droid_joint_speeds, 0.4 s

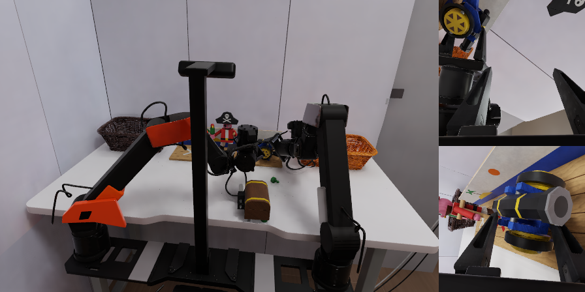R joints 10 121 -47 -55 27 50, 476 -170 65, 74 58 -33, 8 -57 -82, 58. L joints -70 133 -79 -55 67 -130, 337 -102 151, 100 -4 -5, 6 64 76, 69. Camera -556 -117 520, 90 13 -41, 14 -99 1

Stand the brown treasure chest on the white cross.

[-0.01, 0.08, 0.03, -0.11, 0.02, 0.00, 0.19, 0.00, 0.00, 0.00, 0.00, 0.00, 0.00, 0.26]
